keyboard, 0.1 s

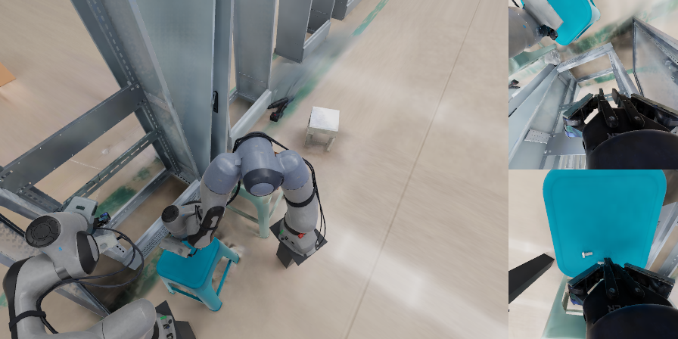R -314 1190 350, 0 100 -1, -95 1 33, 4. L -565 835 301, -26 89 36, -83 -2 -56, 26. Camera 1208, 0 84 54, 100 0 0

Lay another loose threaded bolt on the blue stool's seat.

R> x4
